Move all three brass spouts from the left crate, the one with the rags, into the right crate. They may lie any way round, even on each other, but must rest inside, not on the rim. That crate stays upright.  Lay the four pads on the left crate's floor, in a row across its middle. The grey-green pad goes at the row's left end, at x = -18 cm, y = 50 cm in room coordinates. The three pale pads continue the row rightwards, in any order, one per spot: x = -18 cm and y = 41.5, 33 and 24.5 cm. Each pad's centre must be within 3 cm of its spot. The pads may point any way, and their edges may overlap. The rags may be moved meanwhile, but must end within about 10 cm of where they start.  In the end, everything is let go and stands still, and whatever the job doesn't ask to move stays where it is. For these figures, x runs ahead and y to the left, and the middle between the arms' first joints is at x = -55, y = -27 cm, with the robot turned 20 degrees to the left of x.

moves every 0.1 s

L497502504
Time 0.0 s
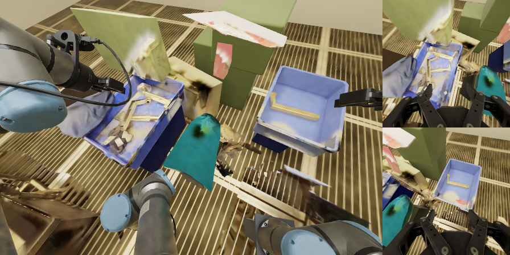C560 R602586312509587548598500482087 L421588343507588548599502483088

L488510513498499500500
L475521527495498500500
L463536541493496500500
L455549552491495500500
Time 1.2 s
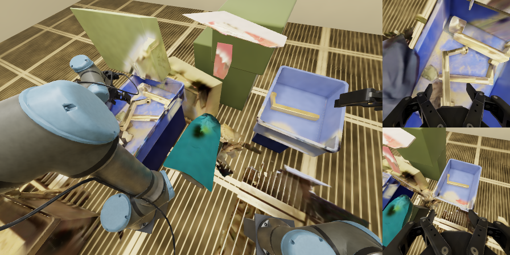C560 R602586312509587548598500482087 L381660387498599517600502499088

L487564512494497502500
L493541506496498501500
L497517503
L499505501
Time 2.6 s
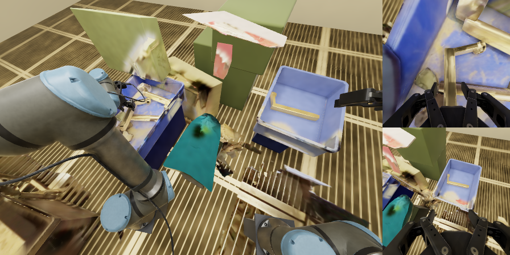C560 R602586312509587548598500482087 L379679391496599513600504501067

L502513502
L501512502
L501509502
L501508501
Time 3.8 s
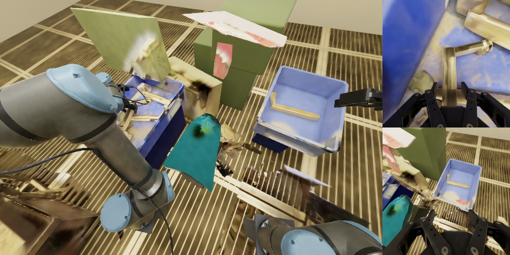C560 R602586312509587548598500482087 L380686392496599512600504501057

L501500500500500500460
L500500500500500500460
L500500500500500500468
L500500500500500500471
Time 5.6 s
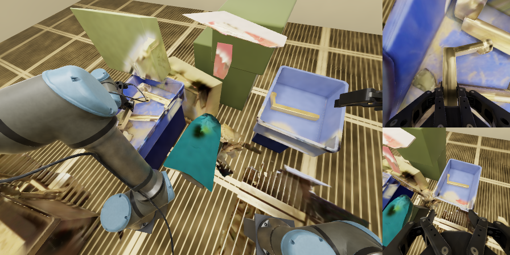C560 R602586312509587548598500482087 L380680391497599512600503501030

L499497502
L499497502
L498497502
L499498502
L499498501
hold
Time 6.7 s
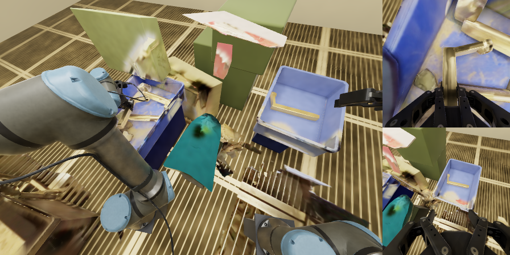C560 R602586312509587548598500482087 L381677391496599512600504500030

L545443480500505499490
L560429470500506498490
L558433465500505499490
L543454472500503499490
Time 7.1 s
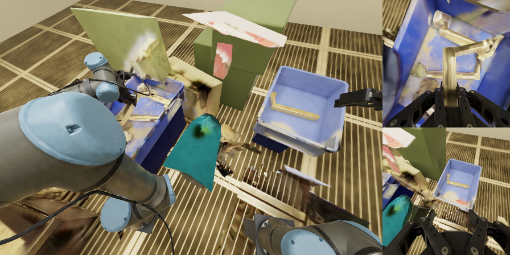C560 R602586312509587548598500482087 L400654381499599513600502494030

L521479485
L506496496
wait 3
L505501502
L518499508500502500490
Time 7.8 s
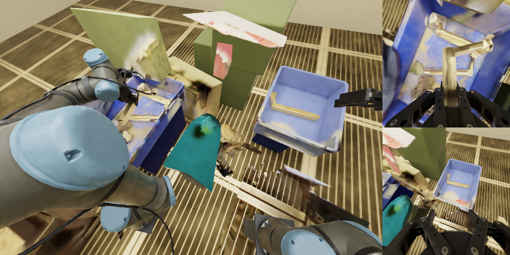C560 R602586312509587548598500482087 L404651379499599513600502493030

L538496516501504500490
L559493523501507500490
L579491526502508500490
L598490526503509500490
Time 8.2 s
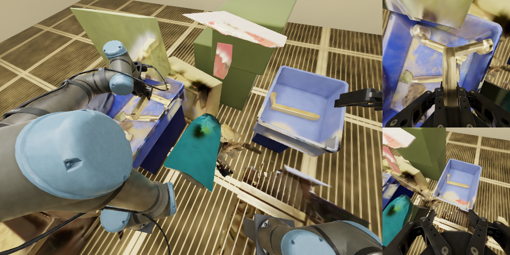C560 R602586312509587548598500482087 L426648387500599515599502485030

L615489522503510500490
L629488514504511499490
L640488503503512498490
L647489488504512498490
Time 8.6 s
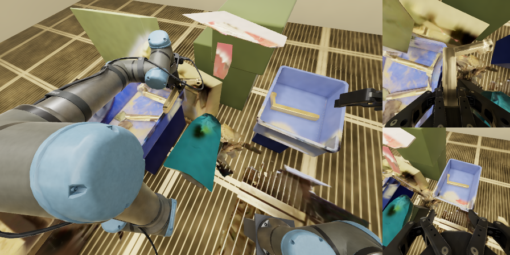C560 R602586312509587548598500482087 L473644391504598519596502472030

L648488476503512497490
L644489462503511497490
L636490453502511497490
L624492444502510497490
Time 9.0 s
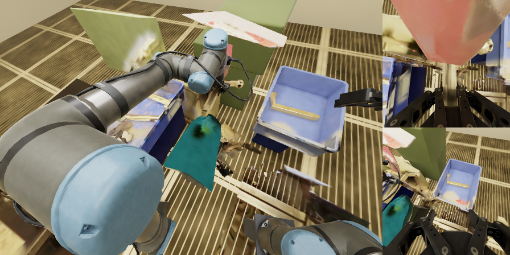C560 R602586312509587548598500482087 L525640378511597521591499458030

L606493443502509497490
L586495446502507497490
L563496457501506498490
L539498472500503499490
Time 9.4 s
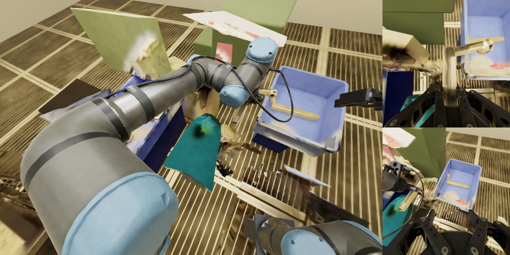C560 R602586312509587548598500482087 L554638360516596522587497450030

L516499488
L504500497
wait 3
L504500504501501500490
L517500515504501500490
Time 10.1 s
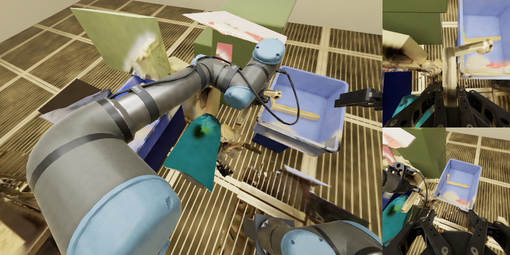C560 R602586312509587548598500482087 L557638359516596522586497450030

L536501530507502501490
L555503541511502501490
L569506547513503502490
L577511547515503502490
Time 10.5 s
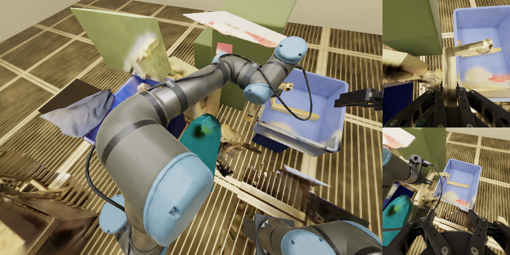C560 R602586312509587548598500482087 L577639373515593534585506447030

L581515543515503501490
L578520535515502501490
L573521527514502500490
L561521518512501500490
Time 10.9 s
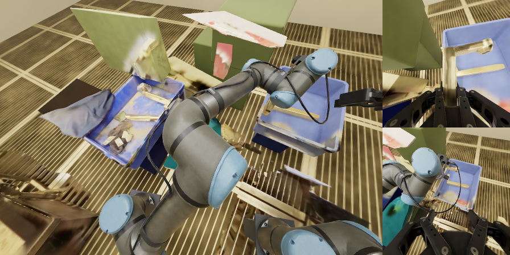C560 R602586312509587548598500482087 L604646386515585550583517447030

L547519511509501500490
L529512505506501500490
L513505502
L503502500
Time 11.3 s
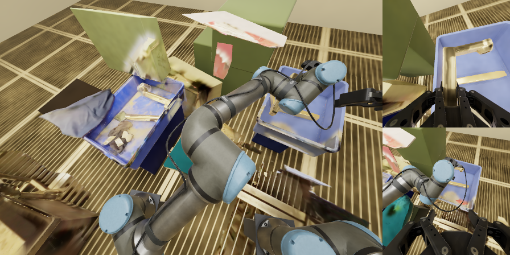C560 R602586312509587548598500482087 L614650388516582556583520447030

hold
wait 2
L504530495501498505490
L509587483502495514490
L510610476503494518490
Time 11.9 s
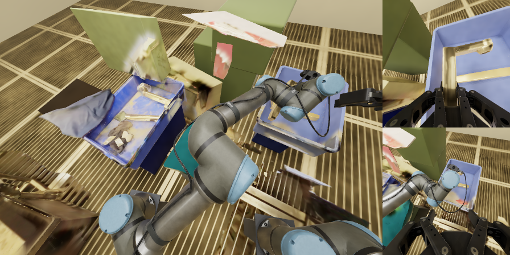C560 R602586312509587548598500482087 L616667385506582557582529451030

L505573483502496512490
L501520495502499504490
L500498500
L500497500
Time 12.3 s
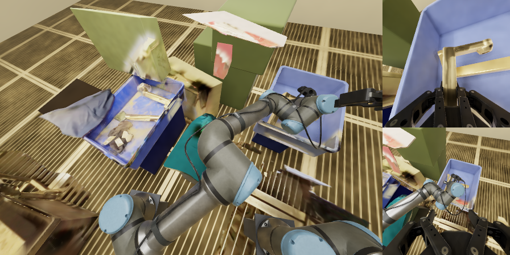C560 R602586312509587548598500482087 L617679382499581559581536453030

hold
L500497500
hold
hold
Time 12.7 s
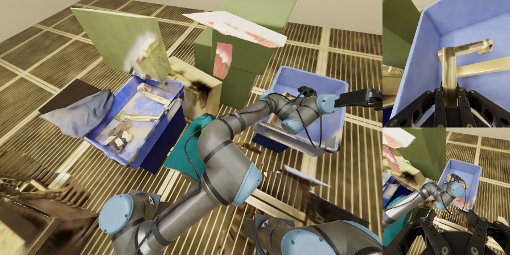C560 R602586312509587548598500482087 L617679382499581559581536453030

hold
L500504500
L500508500
L500511500
L499514500
L499515500
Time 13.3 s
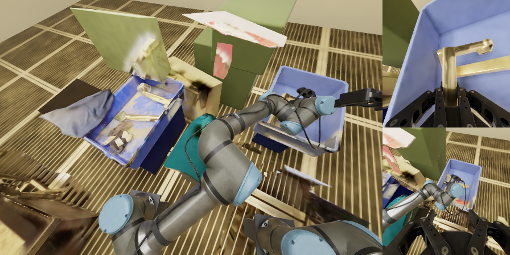C560 R602586312509587548598500482087 L617681382499580559581536453030

L499514500
L499511500
L499507500
L499505500
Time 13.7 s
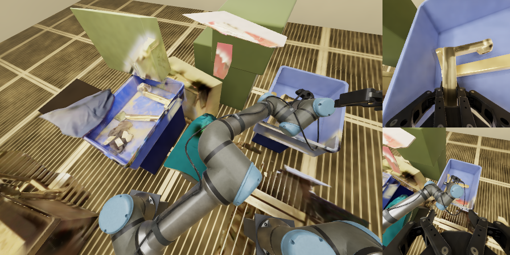C560 R602586312509587548598500482087 L617683382499580559581536453030

L499504500499500500537
L499504501499500500537
L500503501499500500537
L499502501500500500527
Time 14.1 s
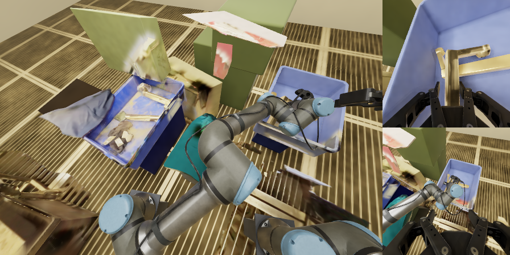C560 R602586312509587548598500482087 L617684382499581559581535453059

L500499497500500501514
L499494494
L501487491
L501486491
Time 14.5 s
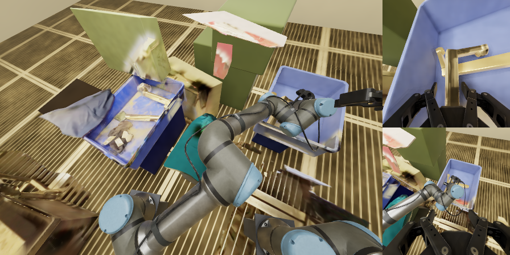C560 R602586312509587548598500482087 L617682380499581559580536453066

L501487491
L501487491
L501491493
L501495497
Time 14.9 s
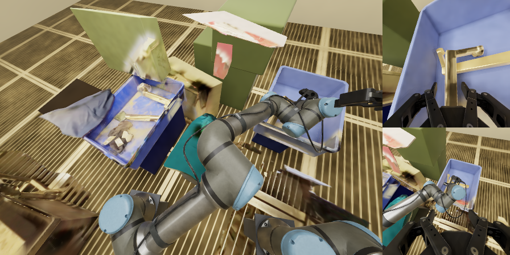C560 R602586312509587548598500482087 L617679378498581559580536453066

hold
L500498500
hold
hold
L501498500
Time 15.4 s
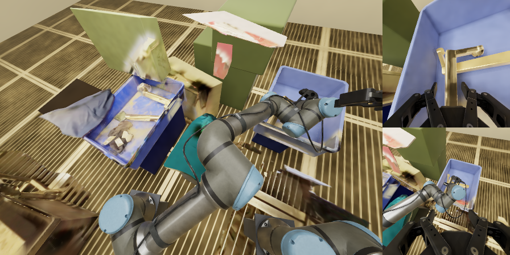C560 R602586312509587548598500482087 L617679378498581559580536453066

hold
hold
hold
hold
L497498498498498498500
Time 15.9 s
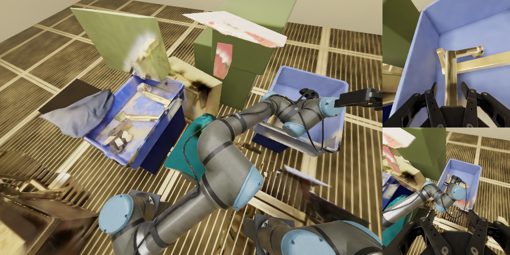C560 R602586312509587548598500482087 L617678378499581559581536453066

L490489496494495493500
L480477491489491487500
L470465485485487481500
L463459476482484479500
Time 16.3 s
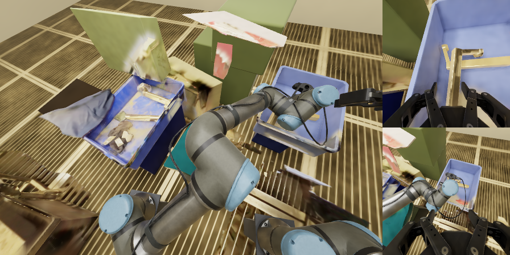C560 R602586312509587548598500482087 L609670373507588547590515459066

L459457470480483478500
L460460467481484480500
L465466469484486484500
L477479478489491490500
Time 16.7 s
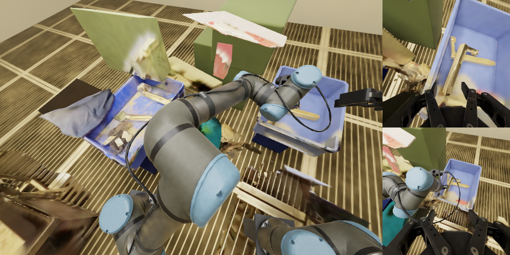C560 R602586312509587548598500482087 L596656362521593529596486477066

L489490490495496496500
L497498498
hold
hold
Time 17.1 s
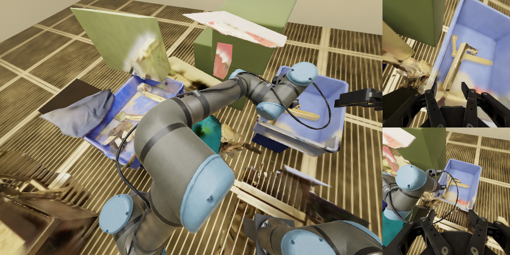C560 R602586312509587548598500482087 L594655360522594527596483480066

hold
L491497505500498500500
L467489517500495499500
L432479532499490499500
L398470542498486499500
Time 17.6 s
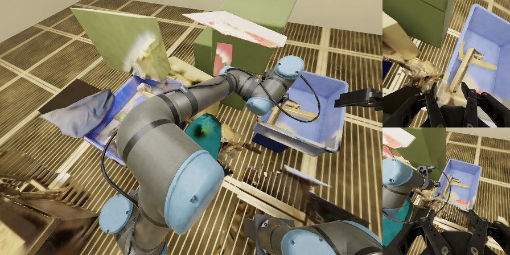C560 R602586312509587548598500482087 L579650368521594528598482488066

L373467541497482499500
L357469531497480498500
L352474517498478498500
L357480502498479498500
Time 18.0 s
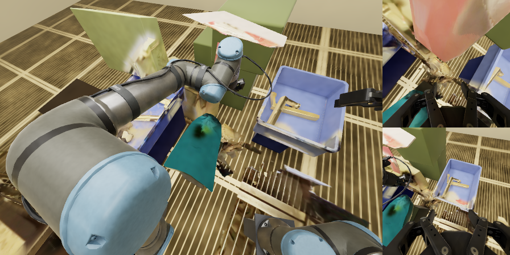C560 R602586312509587548598500482087 L528640377515594529597480513066

L371488489498480498500
L393496481498483498500
L419500480499486498500
L451502485499491499500
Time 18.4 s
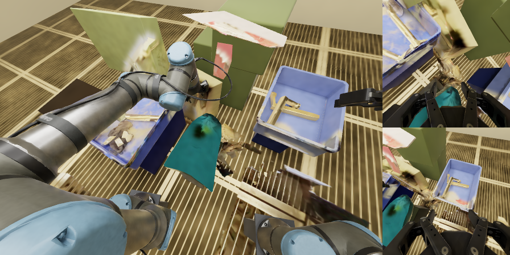C560 R602586312509587548598500482087 L492638371511595530592479533066

L478501493500496499500
L495501498
hold
hold
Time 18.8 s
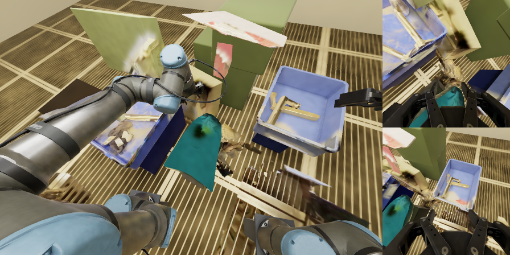C560 R602586312509587548598500482087 L488638370511595531591478535066

hold
L490508514500496499500
L462529549500484496500
L419558588500470492500
L433546569501476494500
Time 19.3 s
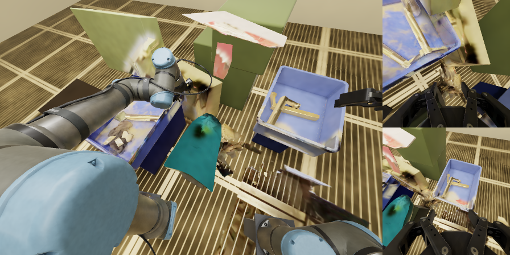C560 R602586312509587548598500482087 L472650389509594533580473554066

L411558570501472492500
L391566566502469491500
L401561557501472492500
L416549536502478494500
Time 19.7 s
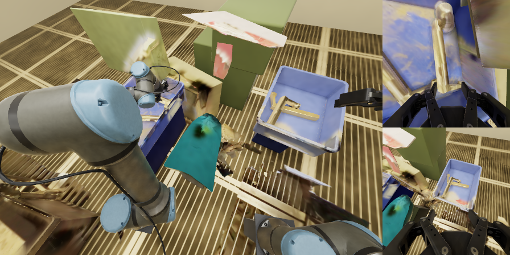C560 R602586312509587548598500482087 L439670410506592537555465576066

L442534521502485496500
L449529517501487497500
L488507504500497500500
hold
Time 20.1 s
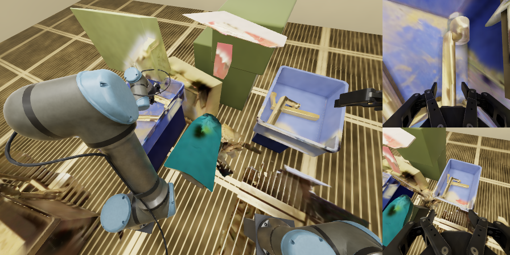C560 R602586312509587548598500482087 L425678414504592539544463582066

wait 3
L500504502
L500507504
L500511506
L500511506
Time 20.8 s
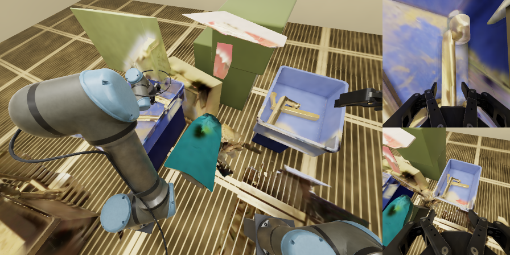C560 R602586312509587548598500482087 L425681416504592539545463582066

L500511505500501500500
L500511505
L500507503
L500507504
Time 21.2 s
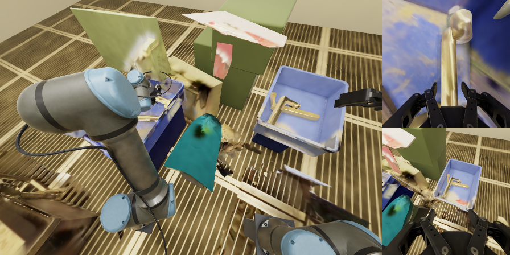C560 R602586312509587548598500482087 L425684417504592539545463581066

L500506503
L500508504
L500504502
L500502501
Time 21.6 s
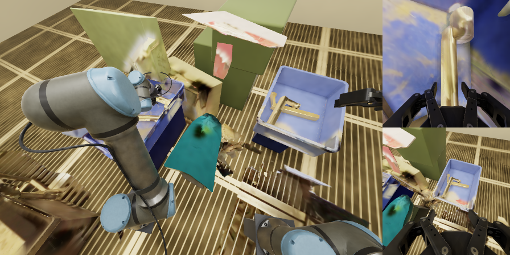C560 R602586312509587548598500482087 L425686418504592539546463581066

hold
hold
L500500500500501499460
L500500500500501499460
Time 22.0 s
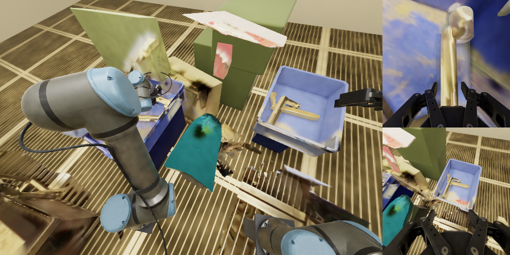C560 R602586312509587548598500482087 L425686418505592539546463581057

L500501500500500500460
L500500500500499500460
L500500500500500500460
L500500500500501500460
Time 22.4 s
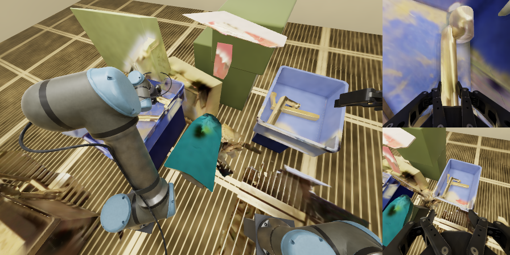C560 R602586312509587548598500482087 L425686418505592539546463581042

L500500500500500500460
hold
hold
hold
